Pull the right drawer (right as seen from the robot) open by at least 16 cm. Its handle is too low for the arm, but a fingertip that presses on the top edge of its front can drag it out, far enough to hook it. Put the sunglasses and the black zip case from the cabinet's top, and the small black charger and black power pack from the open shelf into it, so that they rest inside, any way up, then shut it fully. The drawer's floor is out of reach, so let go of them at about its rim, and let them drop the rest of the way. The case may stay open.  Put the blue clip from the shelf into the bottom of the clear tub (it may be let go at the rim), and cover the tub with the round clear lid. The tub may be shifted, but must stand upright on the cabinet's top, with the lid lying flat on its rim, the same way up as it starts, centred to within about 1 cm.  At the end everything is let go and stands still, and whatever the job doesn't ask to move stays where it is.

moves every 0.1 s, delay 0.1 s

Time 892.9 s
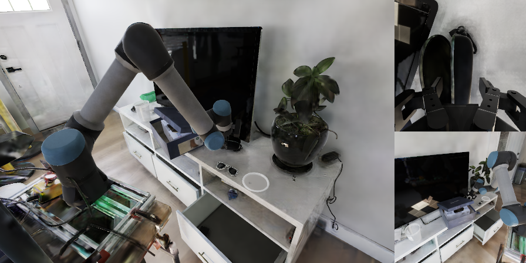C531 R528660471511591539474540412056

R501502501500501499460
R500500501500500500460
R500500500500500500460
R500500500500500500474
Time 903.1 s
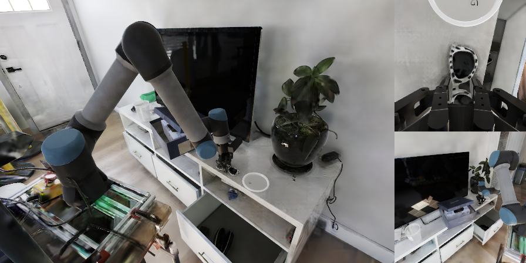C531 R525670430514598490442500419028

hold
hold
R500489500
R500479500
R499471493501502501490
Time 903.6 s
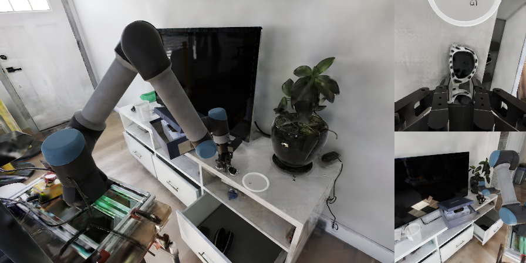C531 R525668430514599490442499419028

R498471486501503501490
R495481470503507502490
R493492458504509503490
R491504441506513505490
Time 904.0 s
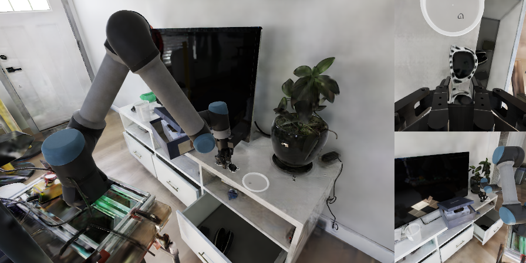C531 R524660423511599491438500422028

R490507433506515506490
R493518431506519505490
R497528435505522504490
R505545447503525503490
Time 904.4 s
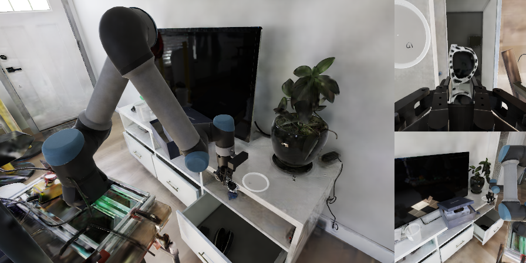C531 R521665400503600497423500436028

R509555455502526502490
R515565466501527501490
R517569470500527500490
R519571475499527500490
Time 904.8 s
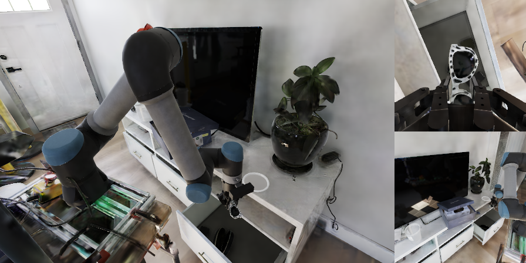C531 R525685385500600499407500464028

R519571474499527500490
R518570475499527500490
R518569474499526500490
R515558479499522500490
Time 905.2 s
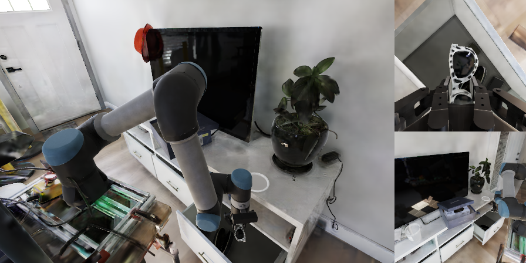C531 R532711376500600498400499497028

R512548482499518500490
R507530488499512500490
R504520491499508500490
R501508496500503500490
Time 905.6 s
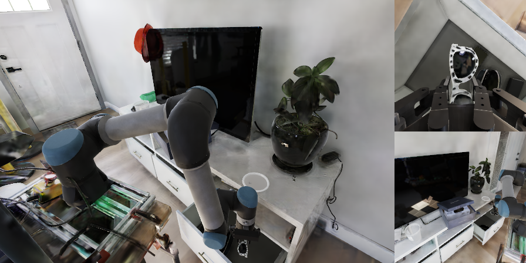C531 R536726371499600497401500517028

R500504498
hold
R500501498
R500501498
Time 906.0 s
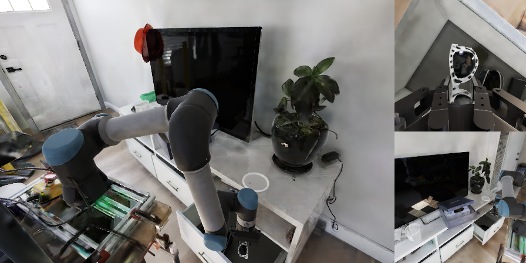C531 R537728370499600497402500520028

hold
hold
hold
R499500500500500500540
R499499500500500500540
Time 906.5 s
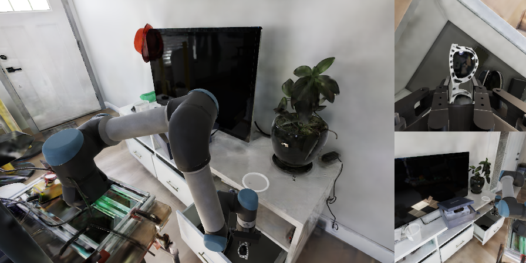C531 R537728370499600497402500520028

R500499500500500500540
R501499500500500500533
R501499500500500500521
R500499500500500500509
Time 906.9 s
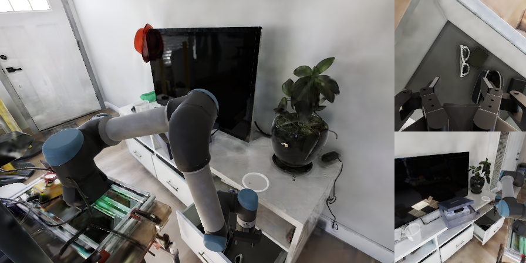C531 R536728370499600497402500520065

hold
hold
hold
R498495496498506500500
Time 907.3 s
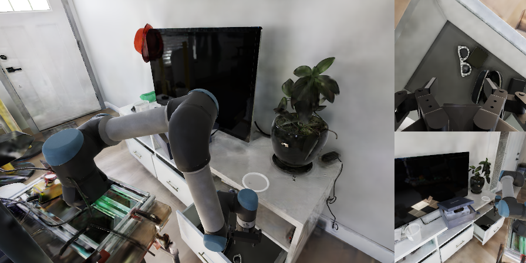C531 R536728370499600497402499520070

R496492491497511501500
R490486480493522502505
R486482471491528504505
R479483457488529506506
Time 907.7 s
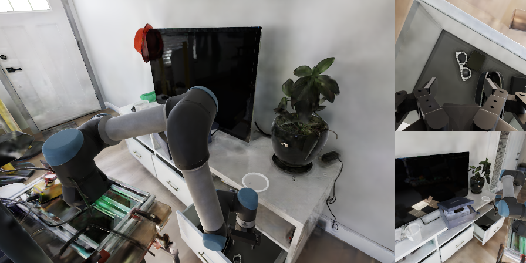C531 R534725365496600492407499537072

R476487448487525507500
R475493442487518508500
R476495443488514509500
R481504454491510508500
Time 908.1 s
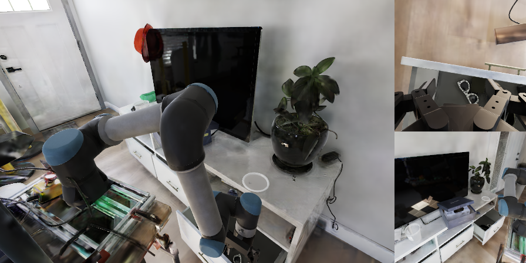C531 R526721349485597480421500561076

R485512465493509506500
R490526480495507503500
R493535488497505503500
R495535496499504502500
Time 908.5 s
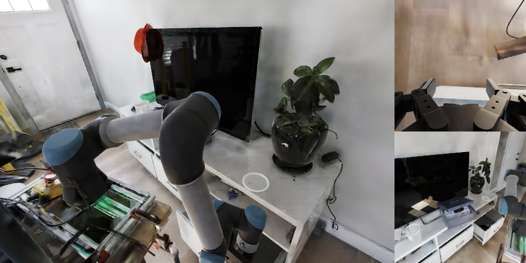C531 R521726335474593473429501570076

R496529498500503501500
R497516500
R498509500
R498503500
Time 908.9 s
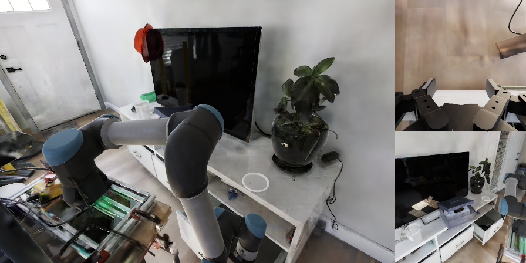C531 R520734334472592473431501572076

R498503501
R498503501
R498503501
R499502501
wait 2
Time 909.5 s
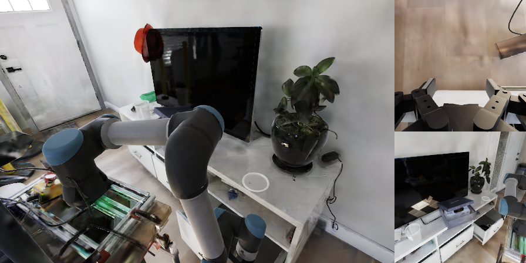C531 R520735334472592473431500573076

hold
R503500503501500499500
R507501507503500497500
R510501509504500496500
R511500509504500495500
R517499515506500492500
R524499521509500489500
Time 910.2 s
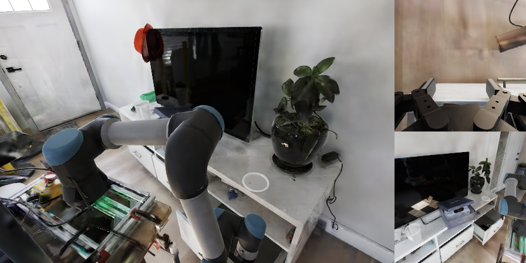C531 R523736337477595478432500573076

R533499529513499486500
R536499532514499485500
R539498534514499484500
R539498534514500484500
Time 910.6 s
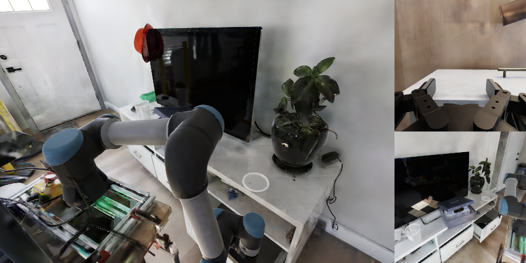C531 R532736345490599491431500573076

R538498534514500484500
R538499534515500484500
R537499533514500484500
R536499533514499484500
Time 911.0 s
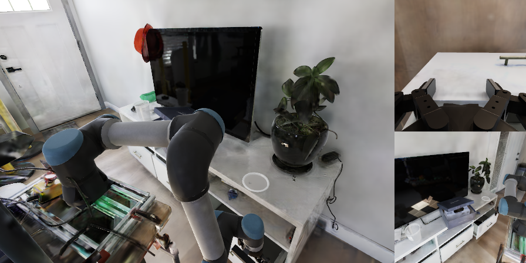C531 R546736359512599512432500573076

R528498526511500487500
R522498520510500489500
R514499513506500493500
R511500510504499495500
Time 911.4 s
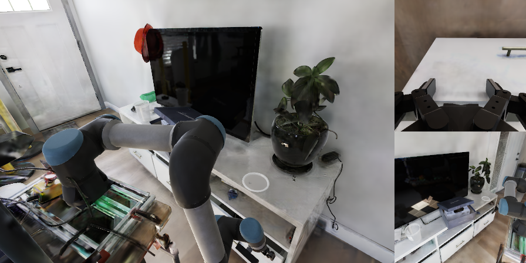C531 R556736368527593525432500573076

R507499506
R506499505
R503499503
R502499502
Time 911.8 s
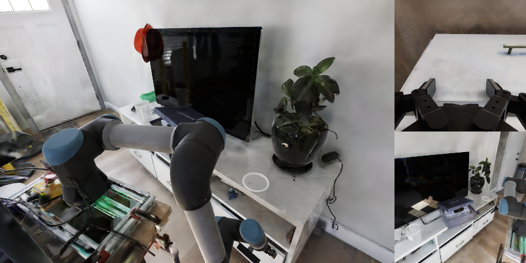C531 R558736370530591528431500573076

R501499502
R501499502
R501499502
hold
R501499501
R501499501
R501499502
R501499502
hold
R501499501
R501499501
R498492499497500503500
R495485496495500506500
R489476496492499509500
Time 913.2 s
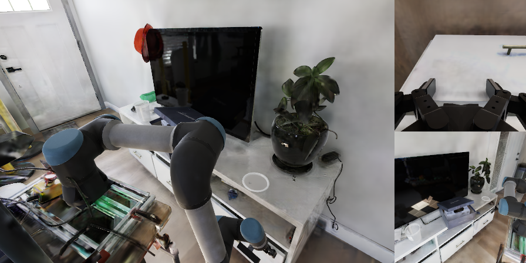C531 R557735370528593526431500573076

R486471498490499510500
R480473514493497507500
R477479526496495503500
R469481545500492500505
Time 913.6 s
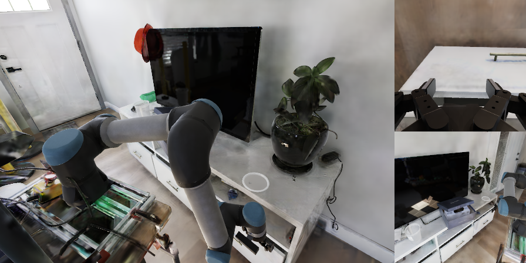C531 R551727372517597517430500571076

R463479553499491499505
R460477561501489498507
R462478561503489497500
R471481561510486494500
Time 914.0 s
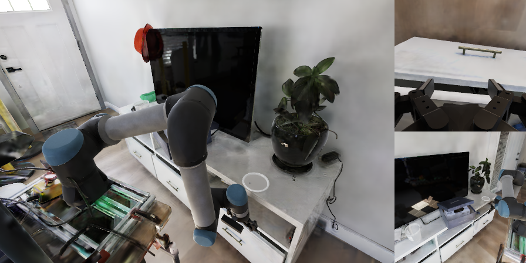C531 R537721391516597520422500562082

R479484561517484490500
R489487559524482486500
R493490558527482485500
R496494544523486488500
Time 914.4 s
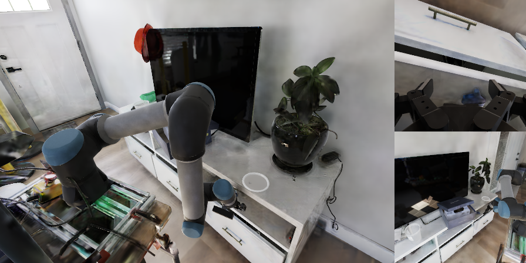C531 R529715413521587545411498545083

R497496531517489491500
R499498513508495495500
R500499504503498498500
hold
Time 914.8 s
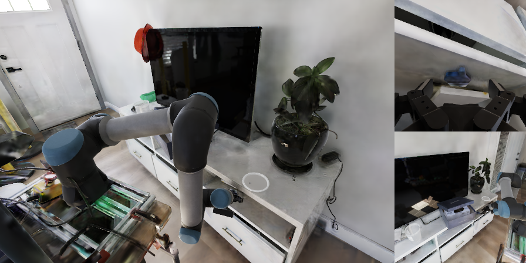C531 R528714424523574564406500533083

hold
hold
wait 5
R503502505502503499500
R506504511504507498500
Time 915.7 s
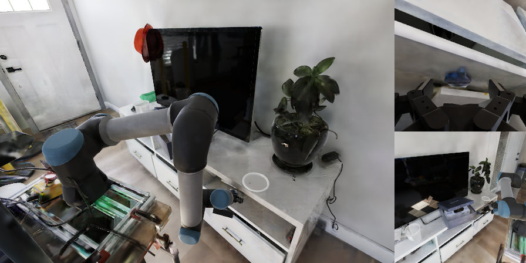C531 R528714424523574563406500534083

R510509519506512497500
R512512524508514497500
R510513523508510497500
R507511519507505497500
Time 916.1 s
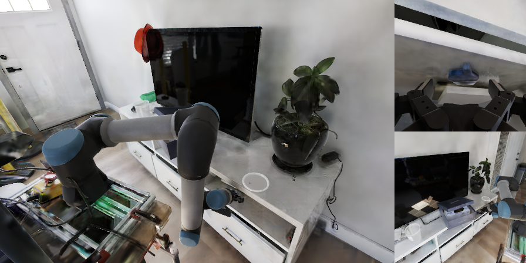C531 R532717430535568565412500547083

R502508512503501498500
R500506509
R498504505
R499503504
